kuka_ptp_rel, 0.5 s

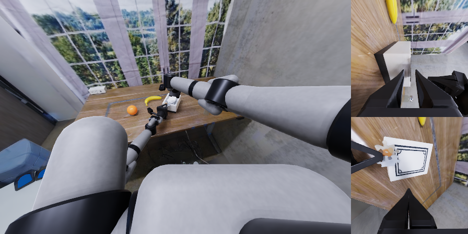R joints -61 -21 -49 -34 -29 53 -47, 679 46 157, 45 -11 -89, 86 -21 47, 0. L joints -4 24 -21 -90 112 -1 -11, 653 127 81, 95 -30 -1, 1 -1 100, 26. Torso joints 708. Base. Camera 63 63 570, 69 -1 -72, -1 -100 1

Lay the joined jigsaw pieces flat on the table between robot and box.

R: PTP_REL {A1 0.05, A2 -0.22, A3 0.14, A4 0.24, A5 -0.07, A6 -0.21, A7 -0.23}
L: PTP_REL {A1 -0.58, A2 -0.48, A3 0.00, A4 0.68, A5 -0.08, A6 0.27, A7 -0.23}
L: GRIP(25.8)
SET_base({forward 0.3, left 0.1, turn_left -0.02})
